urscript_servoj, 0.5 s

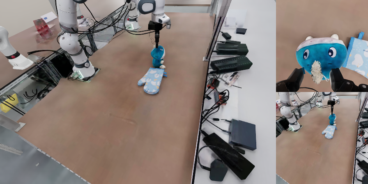R joints 38 24 -9 -96 3 119 10, 572 327 194, -2 -2 -100, 32 -95 1, 51. Camera 879 -595 730, -34 56 -75, 91 41 -11
servoj([0.6605, 0.4273, -0.1596, -1.6748, 0.0556, 2.0685, 0.1774])
rq_move(32)

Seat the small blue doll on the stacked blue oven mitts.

servoj([0.6569, 0.4133, -0.1562, -1.7110, 0.0710, 2.1140, 0.1755])
rq_move(247)
